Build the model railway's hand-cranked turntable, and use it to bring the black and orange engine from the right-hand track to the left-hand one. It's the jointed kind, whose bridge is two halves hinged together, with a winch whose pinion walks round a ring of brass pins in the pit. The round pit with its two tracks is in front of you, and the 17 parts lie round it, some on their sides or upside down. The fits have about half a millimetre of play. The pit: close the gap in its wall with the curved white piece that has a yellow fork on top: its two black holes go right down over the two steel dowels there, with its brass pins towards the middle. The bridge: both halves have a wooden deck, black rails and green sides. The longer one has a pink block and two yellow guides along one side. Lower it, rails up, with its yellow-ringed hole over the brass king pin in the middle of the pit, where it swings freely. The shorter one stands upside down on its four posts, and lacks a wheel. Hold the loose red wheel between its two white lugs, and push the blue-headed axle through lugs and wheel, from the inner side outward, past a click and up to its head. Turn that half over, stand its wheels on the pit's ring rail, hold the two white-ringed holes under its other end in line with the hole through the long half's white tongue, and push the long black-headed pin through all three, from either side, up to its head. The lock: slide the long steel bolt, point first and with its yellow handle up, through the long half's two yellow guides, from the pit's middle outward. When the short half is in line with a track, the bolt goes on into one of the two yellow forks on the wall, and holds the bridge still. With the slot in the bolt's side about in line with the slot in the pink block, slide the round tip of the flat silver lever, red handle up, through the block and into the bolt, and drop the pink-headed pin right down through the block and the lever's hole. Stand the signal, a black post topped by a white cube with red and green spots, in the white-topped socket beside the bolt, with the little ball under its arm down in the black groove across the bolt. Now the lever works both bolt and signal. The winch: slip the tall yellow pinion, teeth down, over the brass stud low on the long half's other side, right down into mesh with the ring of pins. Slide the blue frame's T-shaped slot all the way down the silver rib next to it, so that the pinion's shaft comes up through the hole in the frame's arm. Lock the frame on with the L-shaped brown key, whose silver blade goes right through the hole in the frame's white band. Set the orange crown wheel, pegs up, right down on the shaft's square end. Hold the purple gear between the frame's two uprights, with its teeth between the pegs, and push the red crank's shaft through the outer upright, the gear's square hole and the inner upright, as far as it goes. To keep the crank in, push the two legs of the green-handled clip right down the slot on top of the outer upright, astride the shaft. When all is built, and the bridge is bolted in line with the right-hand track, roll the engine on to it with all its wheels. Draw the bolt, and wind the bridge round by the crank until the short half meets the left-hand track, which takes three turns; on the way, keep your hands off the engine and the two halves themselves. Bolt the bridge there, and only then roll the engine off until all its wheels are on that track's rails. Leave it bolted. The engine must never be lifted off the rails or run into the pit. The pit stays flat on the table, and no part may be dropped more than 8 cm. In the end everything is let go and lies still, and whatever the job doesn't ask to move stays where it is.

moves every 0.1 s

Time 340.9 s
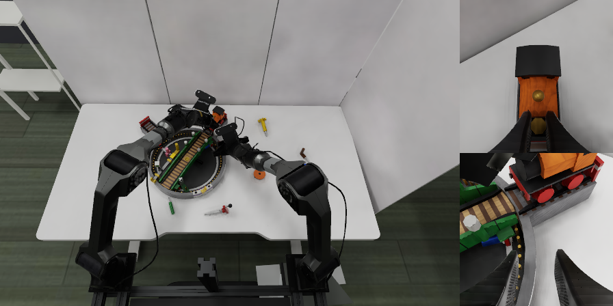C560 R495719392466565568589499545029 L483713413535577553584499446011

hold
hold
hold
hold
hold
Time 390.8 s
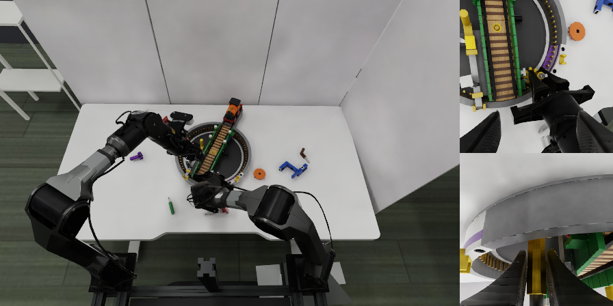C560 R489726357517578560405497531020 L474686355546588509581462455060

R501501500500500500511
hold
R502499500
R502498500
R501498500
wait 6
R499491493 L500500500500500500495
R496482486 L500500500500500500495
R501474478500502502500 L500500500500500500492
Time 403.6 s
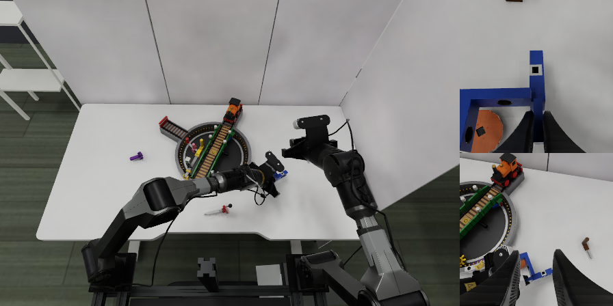C560 R548659353485567573598501519026 L540724352553579531553497415007

L467488493509512511494
L463488492510514512494
L472490494508511509494
L471489495509513510494
L468489494510515511494
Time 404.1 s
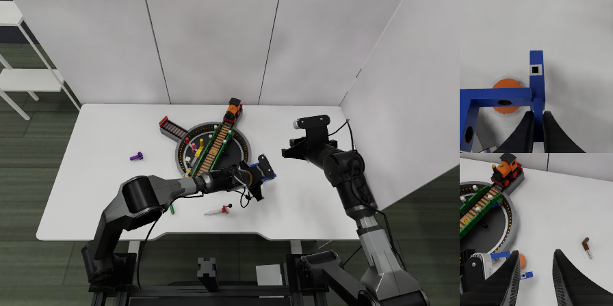C560 R548659353485567573598501519026 L527720349548582531537513408007

L462488493512518513494
L461487493512518514494
L463487494513519514494
L464488494513519514494
L465489495513519513494
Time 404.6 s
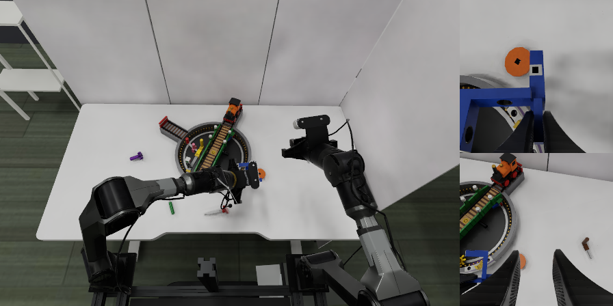C560 R548659353485567573598501519026 L512715346541585533509532406007

L465490495512519513494
L466490496512519513494
L467490496513519513494
L468490497513520514494
L469491497513520514494
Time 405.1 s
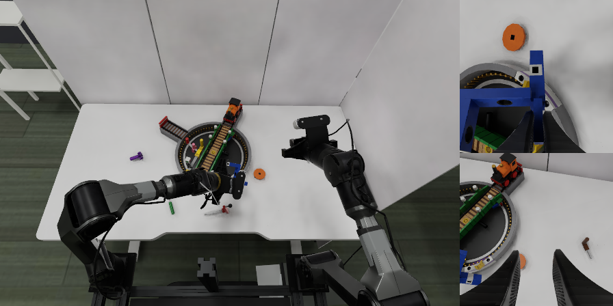C560 R548659353485567573598501519026 L499711345536586537477546414007

L470491498512519514494
L471492498512519513494
L472492498512519513494
L472492499512519514494
L474492499513519514494
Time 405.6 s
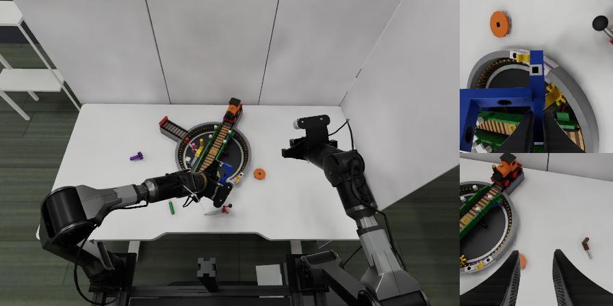C560 R548659353485567573598501519026 L488708344533585542448553433007

L475493500512519514494
L476494500512519514494
L476494500512519515494
L477495501512519515494
L478495502512518515494
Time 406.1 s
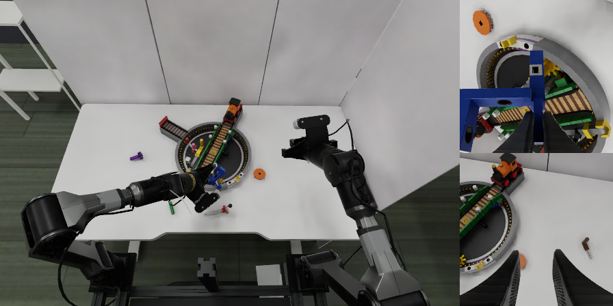C560 R548659353485567573598501519026 L479705345530583547424551459007

L480495502512518515494
L482495502512518516494
L483496503511518516494
L484497504511518516494
L486497505511518516494
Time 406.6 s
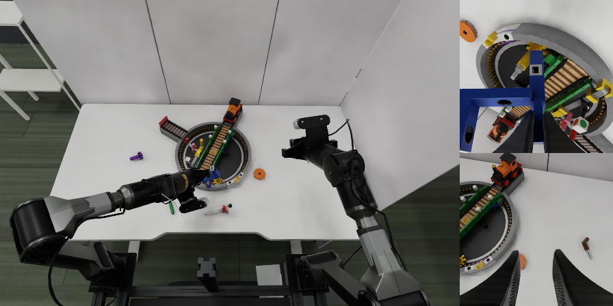C560 R548659353485567573598501519026 L474702347527580553409539488007

L487498506511518517494
L491498507511518517494
L493498508510518517494
L497499510510518518494
L500500512510518518494
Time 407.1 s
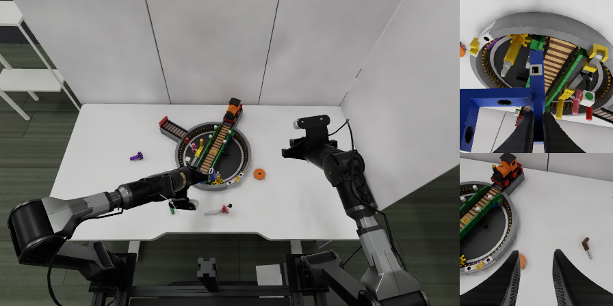C560 R548659353485567573598501519026 L472700350525578557403519517007

L511502517510518517494
L517504520508517516494
L515504516506512512494
L514505513504508508494
L513506511502504505494
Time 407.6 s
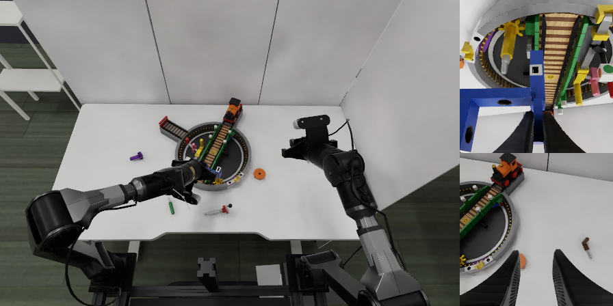C560 R548659353485567573598501519026 L478701356524576560406502535007

L514506511502504504494
L512506509501503504494
L510505506501503503494
L507506505501502502494
L505507505
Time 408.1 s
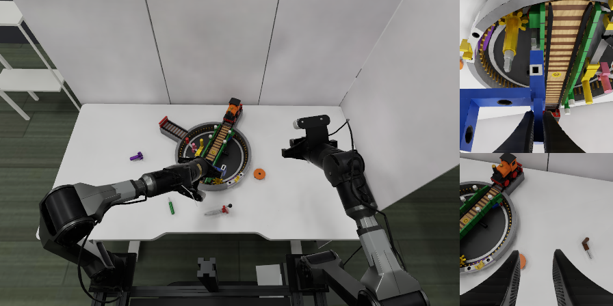C560 R548659353485567573598501519026 L481703360523576560407499537007

L505508505
L505508506
L504507506
L503504505
L502502503
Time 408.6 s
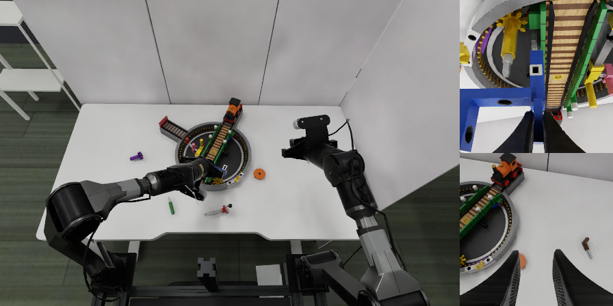C560 R548659353485567573598501519026 L482705361523576560407498538007

L502501502
L502501501
L502502501
L501502501
hold
hold
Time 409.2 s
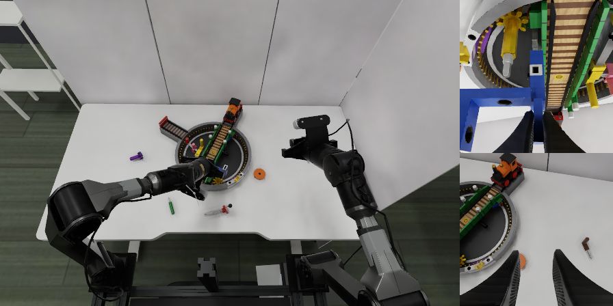C560 R548659353485567573598501519026 L483706361523576560408498538007

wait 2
L501502500
L501503499
L501503499
L501502499
L501503498
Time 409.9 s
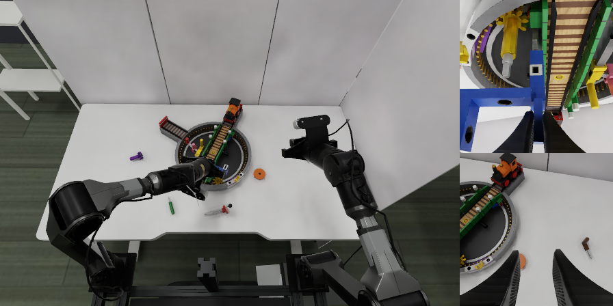C560 R548659353485567573598501519026 L483706362523576561407498538007

L501502498
L500502498
L500502498
L500503498
L500503498
L500503498
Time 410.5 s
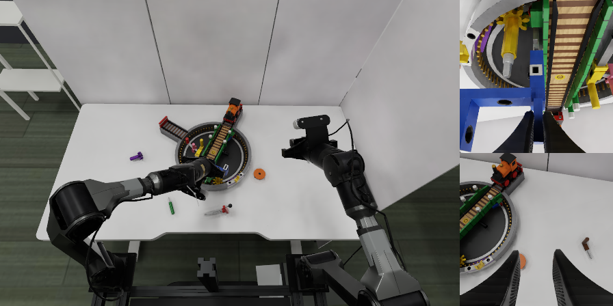C560 R548659353485567573598501519026 L483706362524576561407499538007

L500503498
L499505498
L499506498
L500507498
L500506499
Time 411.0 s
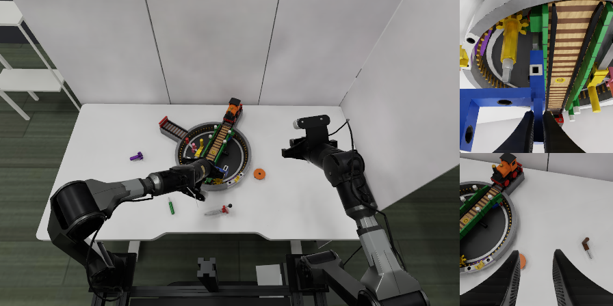C560 R548659353485567573598501519026 L483708362524576561407498538007

L500505499
L500505499
L499505499
L499505499
L499505499
L499505499
L499505499
L499505499
L499505499
L499505499
L499504499
L499504499
L499504499
L499501499
L499498499
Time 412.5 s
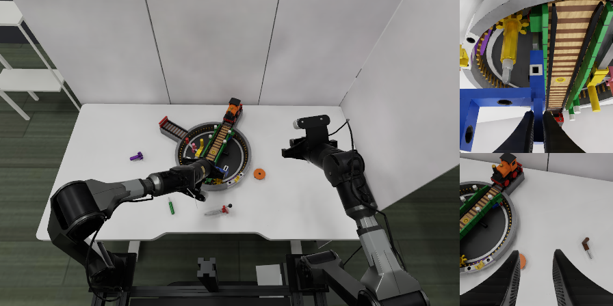C560 R548659353485567573598501519026 L483708361524576561408498538007

L500495499
L500493499499499501494
L500492500
L500492500
L500492500
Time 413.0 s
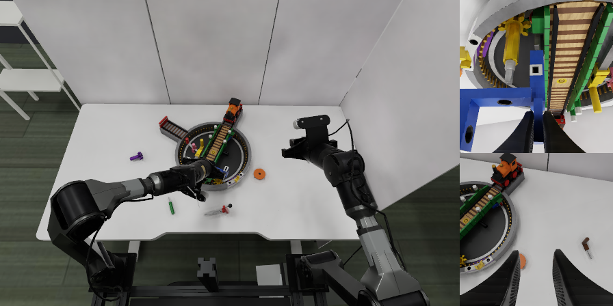C560 R548659353485567573598501519026 L484707361524577560408498539007

L500493501
L500493501
L500493501
L500493501
L500494500
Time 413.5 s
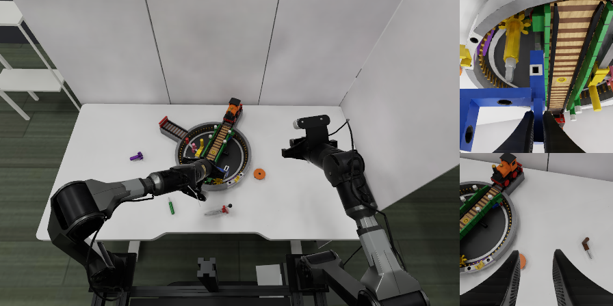C560 R548659353485567573598501519026 L484707361523577560408498538007

L499495500
L499496500
L500497501
L500498501
hold
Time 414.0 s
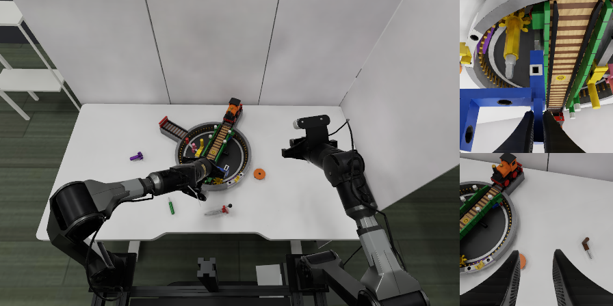C560 R548659353485567573598501519026 L484706361523576560407498538007

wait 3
L499502500
L499503501
L499504500
L498504500
L498504500
L498505500
L498505500
L498505500
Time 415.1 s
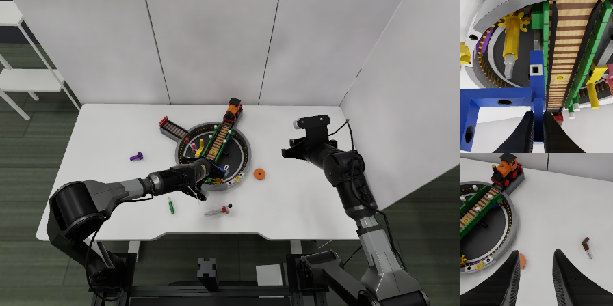C560 R548659353485567573598501519026 L483706361523576561407498537007

L499504500
L500503501
L501503500
L501503500
L500505500
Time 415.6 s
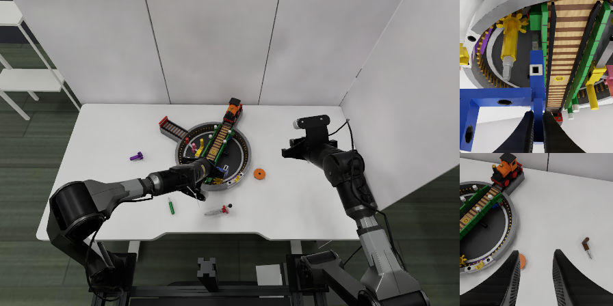C560 R548659353485567573598501519026 L483707361523576561407498537007

L500506500
L500507500
L500506500
L500505500
L500503500
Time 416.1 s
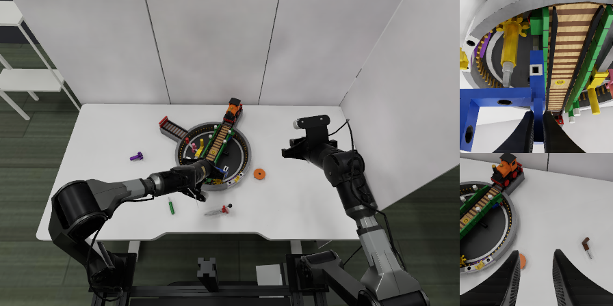C560 R548659353485567573598501519026 L483708361523576561407498538007

L500502500
hold
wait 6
L499504500
L499507501
L499510501
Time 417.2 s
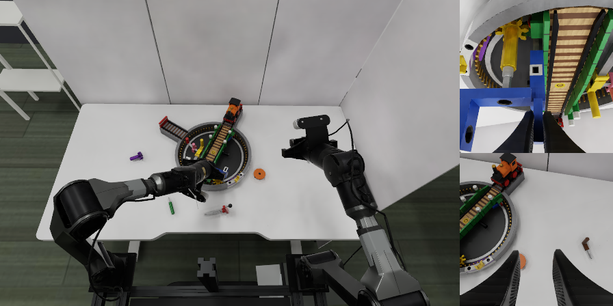C560 R548659353485567573598501519026 L483710361522576560407498538007

L500511501
L500507500
L500506500
L500506500
L499506501
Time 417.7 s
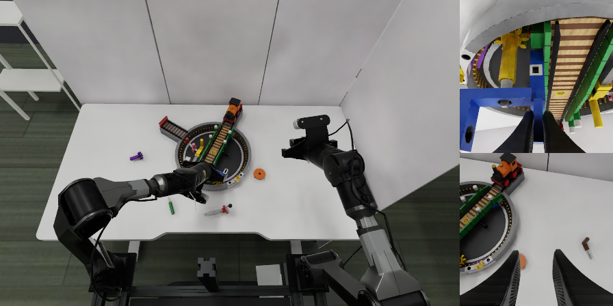C560 R548659353485567573598501519026 L483713361522577560407497538007

L499507501
L500507500
L500506500
L500504500
hold
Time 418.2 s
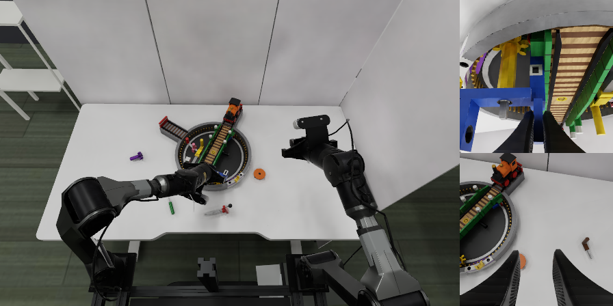C560 R548659353485567573598501519026 L483716361523576560407498537007

hold
hold
hold
hold
hold
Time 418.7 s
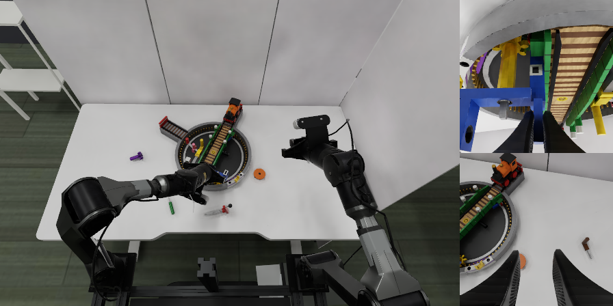C560 R548659353485567573598501519026 L483716361523576560407498538007

hold
hold
L499500500500499500514
L499500500500499500514
L499500500500499500511
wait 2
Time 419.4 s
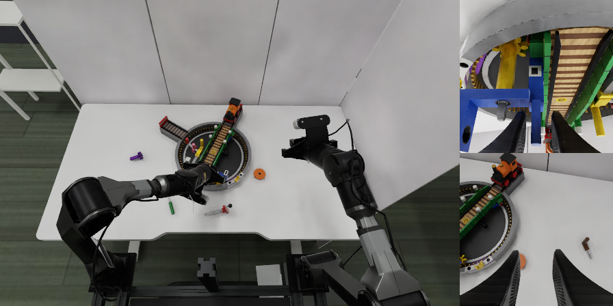C560 R548659353485567573598501519026 L483716361523576560407498537020

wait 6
R504508506497500498500 L498489495
R507516512494500496500 L496479490
R512525519491499493500 L492472489499496498500
R515530522489498492500 L489470489498493495500
R515530522488497492500 L488473490497491494500
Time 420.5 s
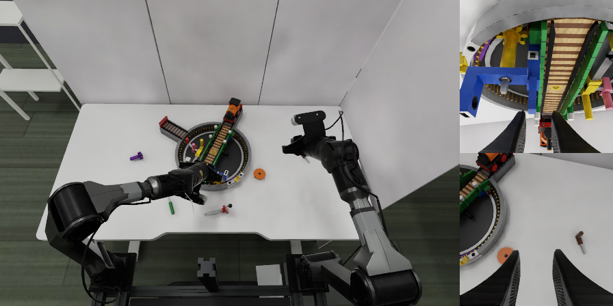C560 R551667360490575565598496520026 L481708359522576561405501533020

R515531521488496492500 L488480494497489493500
R516532521488496493500 L488486497496488492500
R517533522488496493500 L489489499496487491500
R518534522488495494500 L488490500495485490500
R518534521488495495500 L487490501495485490500
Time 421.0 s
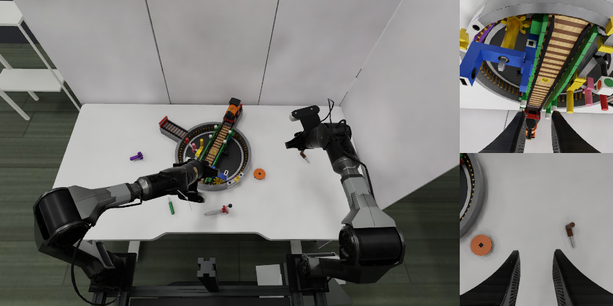C560 R558681370494586550596491527026 L477703358520577561402512517020

R518534520488494495500 L486491502496485490500
R517535519489494496500 L487490502496485489500
R517535519489494497500 L487490501496484489500
R517535519489494498500 L487490501496484489500
R518535518490494498500 L487491501496484489500
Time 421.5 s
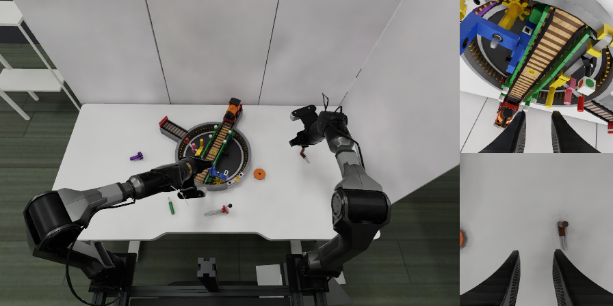C560 R565696379495593536593492535026 L472700359518577561403525497020

R518535517490493498500 L487491501496485489500
R518535516491493499500 L487491500495485489500
R518535516491493499500 L487490500495484488500
R518535515492493500500 L487490500495483488500
R515530512493494500500 L488490501496485489500
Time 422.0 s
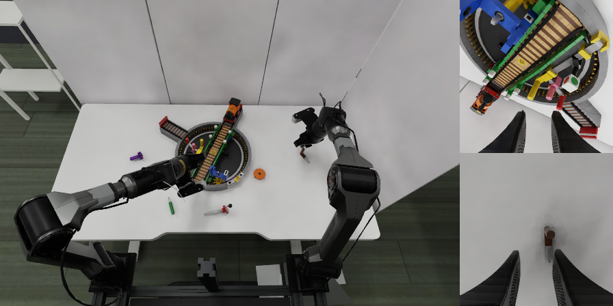C560 R573712386494597523589495545026 L467697359516578560410537476020

R513527509495495501500 L487489501496484487500
R511526508496495501500 L486487501496482486500
R506524505497496501500 L484487501495479484500
R503521504 L484487500495478484500
R501512503 L484487500495478483500
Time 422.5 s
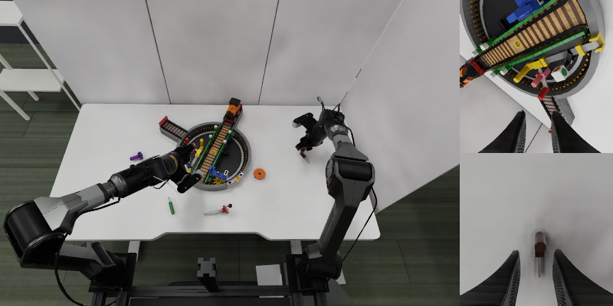C560 R575722389492598517587499550026 L461694359514579560427549452020

R501504503 L484486500495479483500
R501499502 L485486500495479482500
R501498501 L485486500495479482500
R501498501 L485486500496478482500
L485485500496479482500
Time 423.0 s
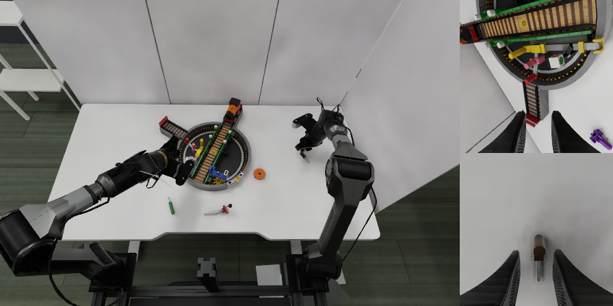C560 R575723389491598517587499550026 L455690359514580559455558432020

L486484500496479482500
L486485500496479482500
L487484500496479482500
L487483500496479482500
L487483500497479482500
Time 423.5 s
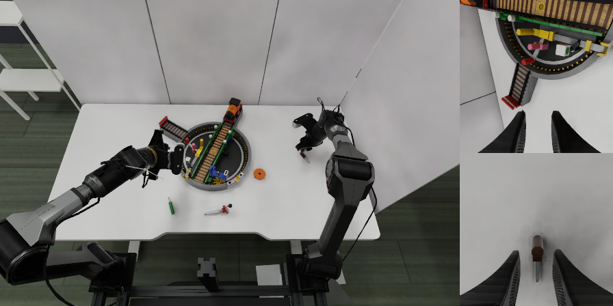C560 R576723389491598518587499550026 L449686359514580558489559420020

L487483500497479481500
L487483500497479481500
L488483500497479481500
L488483499497479481500
L488483499498479481500
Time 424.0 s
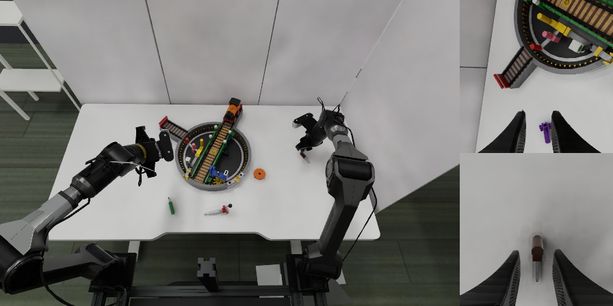C560 R576723389491598518587499550026 L444682359514580558525554419020

L488482499498479481500
L488482499498479481500
L488482499498480481500
L489483499498480481500
L489483499499480481500
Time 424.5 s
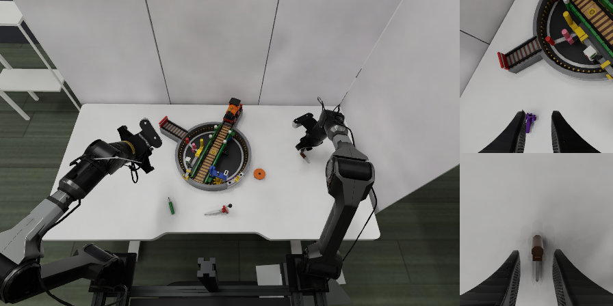C560 R576723389491598518587499550026 L438677359515580559558541429020

L489482499499480480500
L489482499499480480500
L489481499499480480500
L490481499499480480500
L490482499499480481500
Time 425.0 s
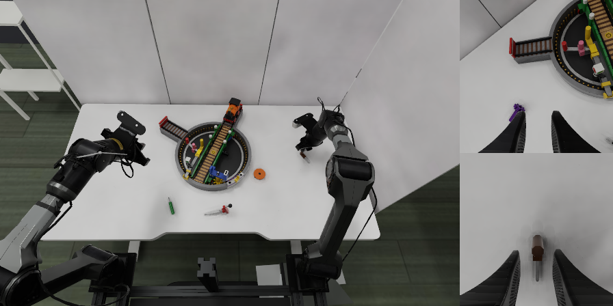C560 R576723389491598518587499550026 L433673358516578560583522448020

L494485499500487486500
L494486499501488487500
L495486499501488488500
L494485499501488487500
L497488500501492490500
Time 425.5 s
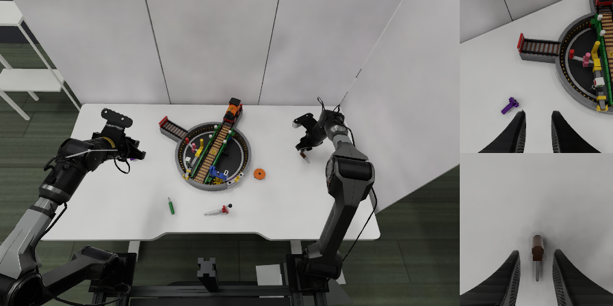C560 R576723389491598518587499550026 L430670358517577562593509464020

L497488500501492491500
L497487500501492490500
L496486499501490489500
L496486499502491489500
L499488500502494492500
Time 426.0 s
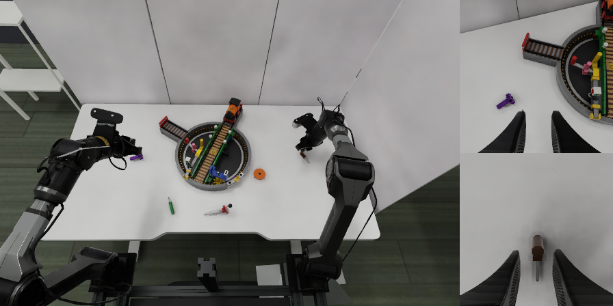C560 R576723389491598518587499550026 L428668358517576563597499475020

L500490500502497495500
L502491501502498497500
L502491501502499497500
L501492501502499498500
L501492501
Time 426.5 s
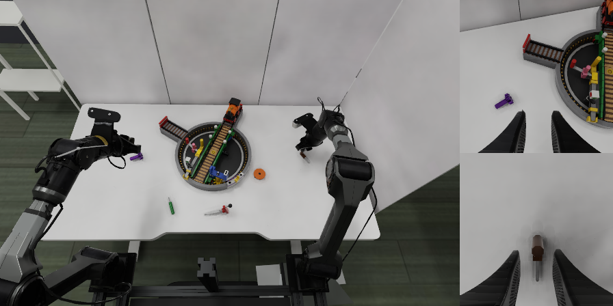C560 R576723389491598518587499550026 L427667358518575563597497477020

L502494500
L501496500
L501498500
hold
hold
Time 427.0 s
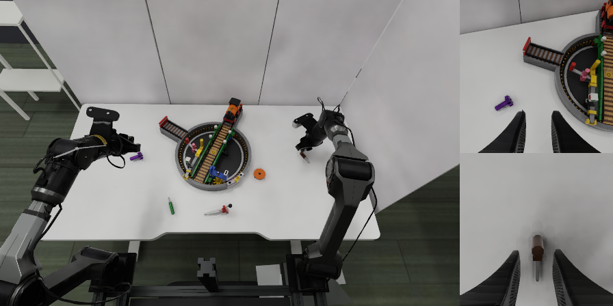C560 R576723389491598518587499550026 L427666358518574564597496478020

hold
R500507501
R500511501
R500514501500500499500
R500513501
R499514501
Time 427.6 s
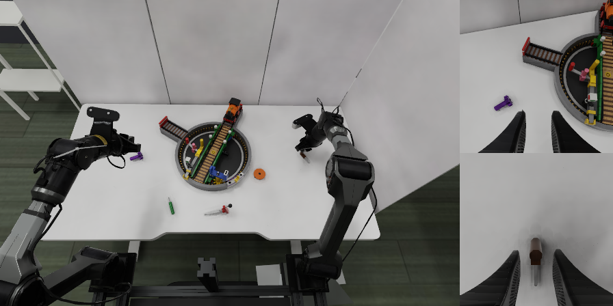C560 R576725390492598519587498549026 L428666358518574564597496477020

R499514501
R499515500
R499516500
R499513500
R499512500
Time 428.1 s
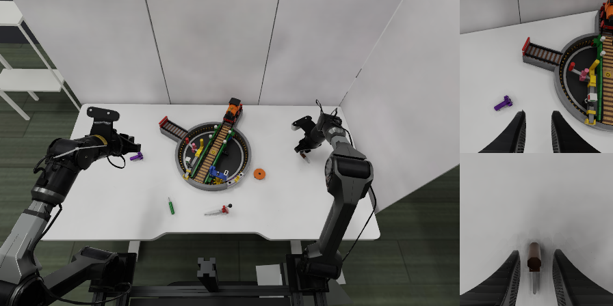C560 R576728390492598519587497549026 L428666358518574564597496477020

R500511500
R500509499
R499508499
R499507499
R499507499
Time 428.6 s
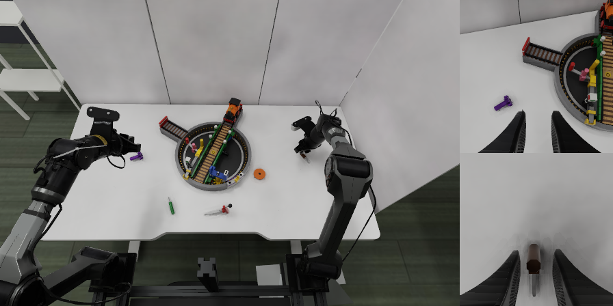C560 R576729390492598519587497549026 L428666358518574564597496477020

R499507499
R499506499
R500503499
hold
hold
hold
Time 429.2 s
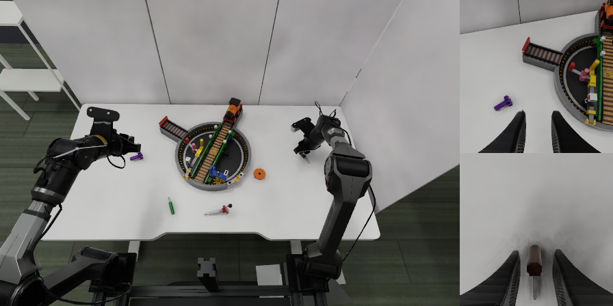C560 R576730390492598518587498549026 L428666358518574564597496477020

R500501500500500500474
R500500500500500500474
R500500500500500500488
R500500500500500500491
R500500500500500500491
R500500500500500500491
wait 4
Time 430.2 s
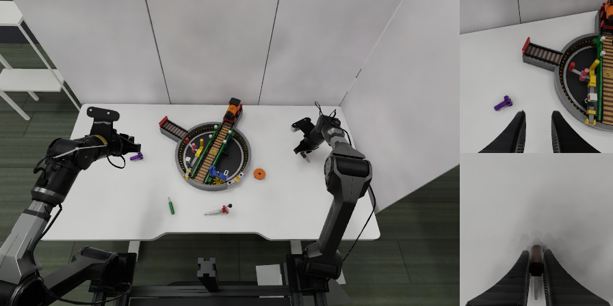C560 R576730390492598518587498549010 L428666358518574564597496477020

R500489500 L508505500498501496540
R500478500 L516511500495501492540
R486472500500504500491 L524516500493501488526
R473467501500508501491 L528522501491501486507
R465468502501510501491 L527524501490500487500
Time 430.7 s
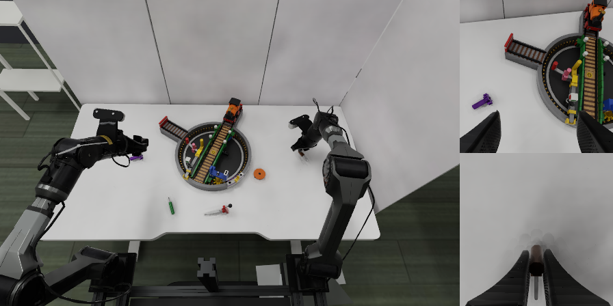C560 R571725390492598518589499545010 L434668358527575560596483477060

R460473502500512501491 L526524500489500487500
R459477501500513501491 L526523500489500488500
R458479501499514501491 L526524499489499488500
R470482501500510500491 L519519499491499491500
R470483501500510500491 L519519499491499491500
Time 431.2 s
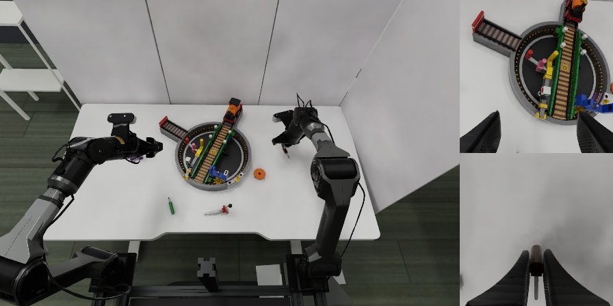C560 R555720390494599516595501531010 L443674358538577552592467480060

R466484500501511500491 L520520499490499491500
R461483500501514500491 L524522499489499490500
R468485499501511500491 L518519499491499492500
R468485499501511500491 L518519499491498492500
R465486498500512500491 L519519499490498491500
